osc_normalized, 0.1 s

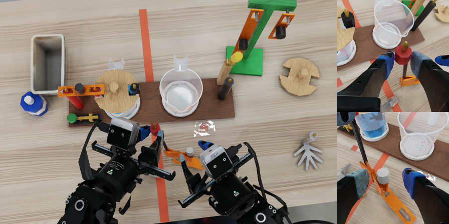R 218 -77 120, 78 42 -47, 45 -89 -6, 39. L 260 -6 159, 65 -57 -50, -50 -82 29, 20. Camera 132 -15 817, 24 -4 -97, -15 -99 0

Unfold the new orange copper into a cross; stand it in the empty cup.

[-0.003, 0.005, 0.000, 0.007, -0.003, 0.004, 1.00, 0.000, 0.000, 0.000, 0.000, 0.000, 0.000, 1.00]
